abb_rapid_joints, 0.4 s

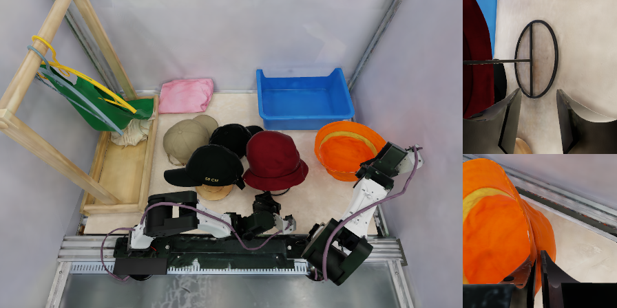R joints -40 60 44 -24 6 29, 240 -510 171, 52 -57 -64, -85 -41 -32, 5. L joints -85 120 57 34 -36 43, 169 -160 54, 66 -64 -38, -58 -12 -81, 39. Camera -166 -38 983, 50 2 -87, 1 -100 -2
T_ROB_R: MoveAbsJ [-40.1,60.4,44.5,-23.8,5.9,29.5], vmax, fine, tool0;
T_ROB_R: g_MoveTo 5.4;
T_ROB_L: MoveAbsJ [-85.0,120.0,57.5,34.2,-36.4,42.8], vmax, fine, tool0;
T_ROB_L: g_MoveTo 39.2;

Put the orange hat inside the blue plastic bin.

T_ROB_R: MoveAbsJ [-40.3,60.7,44.7,-21.0,4.1,32.3], vmax, fine, tool0;
T_ROB_R: g_MoveTo 0.0;
T_ROB_L: g_MoveTo 39.9;
